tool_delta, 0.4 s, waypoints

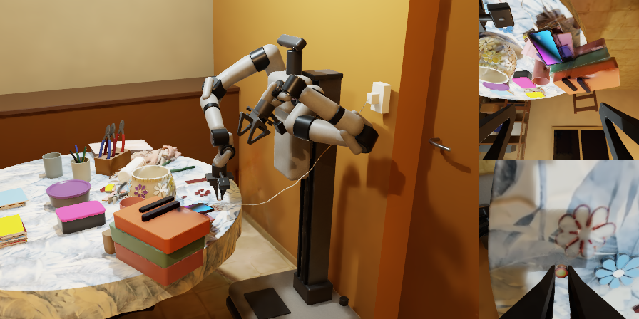R -78 785 1729, -1 100 -1, -97 -1 -22, 13. L 19 483 1543, -56 81 -20, 36 1 -93, 89. Camera 816, 0 34 94, 100 0 0

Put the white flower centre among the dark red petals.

R433525502500499501495 L500500500
